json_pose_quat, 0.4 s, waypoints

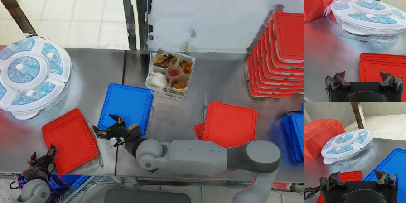R 474 202 230, 51 72 -46, 68 -67 -29, 87. L 379 483 61, 73 33 -60, 52 -84 17, 88. Camera 117 -35 1261, 41 3 -91, 7 -100 0
{"right": {"position": [0.474, 0.202, 0.230], "rotation": [0.311, -0.815, -0.262, -0.413], "gripper": 0.087}, "left": {"position": [0.379, 0.483, 0.061], "rotation": [0.049, -0.849, -0.281, -0.445], "gripper": 0.088}}

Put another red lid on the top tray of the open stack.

{"right": {"position": [0.435, 0.270, 0.224], "rotation": [0.319, -0.771, -0.361, -0.416], "gripper": 0.088}, "left": {"position": [0.380, 0.483, 0.061], "rotation": [0.048, -0.849, -0.281, -0.445]}}
